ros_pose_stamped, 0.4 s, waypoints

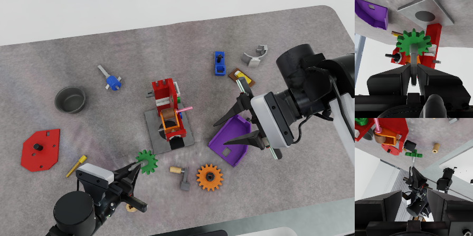R 300 -118 301, -6 82 -56, -89 -30 -35, 40. L 282 83 191, 66 -59 -46, 58 79 -18, 10. Camera 162 1 748, 38 -6 -92, -16 -99 0
right_pose: {position: {x: 0.3003, y: -0.1182, z: 0.3008}, orientation: {x: -0.761, y: 0.451, z: 0.265, w: 0.384}}
right_gripper: {position: 0.0399}
left_pose: {position: {x: 0.2820, y: 0.0832, z: 0.1906}, orientation: {x: 0.221, y: 0.824, z: -0.236, w: 0.465}}
left_gripper: {position: 0.0097}

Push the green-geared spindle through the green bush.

right_pose: {position: {x: 0.3002, y: -0.1044, z: 0.2906}, orientation: {x: -0.761, y: 0.450, z: 0.265, w: 0.384}}
right_gripper: {position: 0.0406}
left_pose: {position: {x: 0.2765, y: 0.0674, z: 0.2398}, orientation: {x: 0.177, y: 0.738, z: -0.339, w: 0.556}}
left_gripper: {position: 0.0000}
